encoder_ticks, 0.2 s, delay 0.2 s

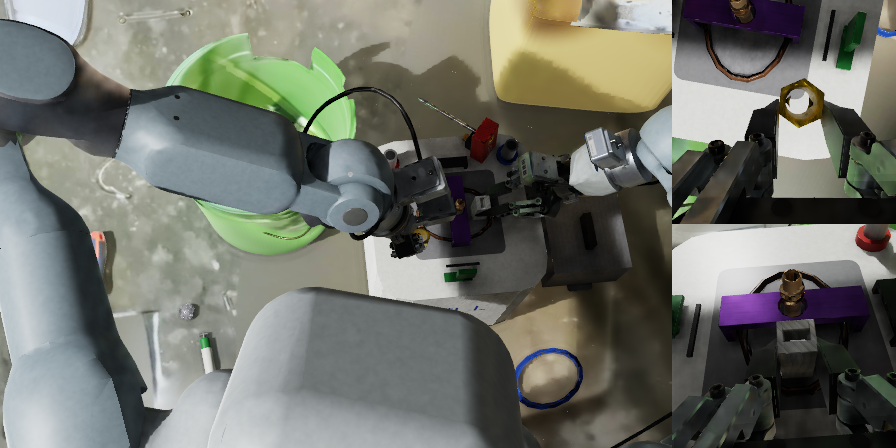R joints 1 43 -60 67 38 15 -68, 454 -133 272, -19 74 -65, 97 25 0, 22. L joints -33 -60 87 -115 -109 41 -26, 369 -43 330, 15 -31 -94, -91 -42 -1, 26. Camera -5 9 1450, 32 5 -95, 16 -99 0
2054,2533,1370,2807,2481,2223,1273,22,1677,1360,3039,745,803,2517,1750,26

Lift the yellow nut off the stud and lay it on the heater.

2054,2533,1370,2807,2481,2223,1273,0,1636,1347,3152,760,997,2465,1952,0
